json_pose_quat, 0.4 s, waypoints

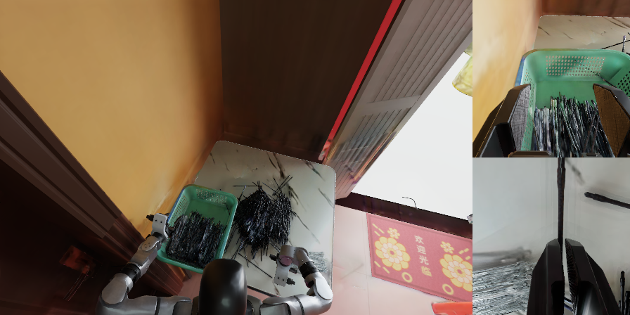R 189 -223 35, -10 3 -99, 31 95 0, 4. L 331 234 248, 90 -25 -35, -26 -96 1, 49. Camera -56 -18 1102, 64 0 -77, 2 -100 1
{"right": {"position": [0.189, -0.223, 0.035], "rotation": [0.052, -0.156, -0.986, -0.009], "gripper": 0.004}, "left": {"position": [0.331, 0.234, 0.248], "rotation": [0.082, 0.816, -0.105, 0.563], "gripper": 0.049}}

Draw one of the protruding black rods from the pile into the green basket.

{"right": {"position": [0.187, -0.201, 0.115], "rotation": [0.059, -0.198, -0.976, -0.074], "gripper": 0.000}, "left": {"position": [0.331, 0.235, 0.248], "rotation": [0.081, 0.816, -0.106, 0.563], "gripper": 0.050}}
